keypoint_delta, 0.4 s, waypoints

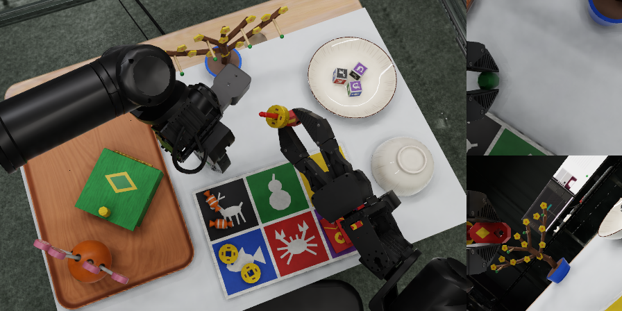R 99 710 255, -51 0 86, -66 64 -39, 28. L -44 847 226, 1 100 0, 77 -1 -64, 24. Camera 877, 0 96 26, 100 0 0

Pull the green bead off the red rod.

R500500500481518489518482511 L500510499481501515518500484
